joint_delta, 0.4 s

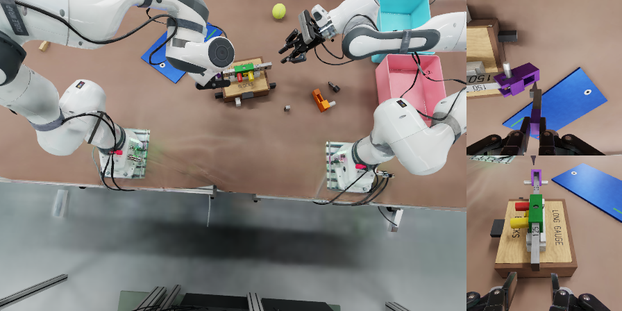R joints 118 -68 -98 -142 -48 148 -48, 391 -169 167, -14 68 -72, 98 22 1, 41. L joints 70 8 -137 -136 43 117 75, 294 148 233, 46 25 -85, -25 96 14, 12. Camera -246 9 1035, 22 1 -98, 6 -100 0

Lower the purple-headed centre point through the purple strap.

R494495505497512495486499 L499638424407543424400488
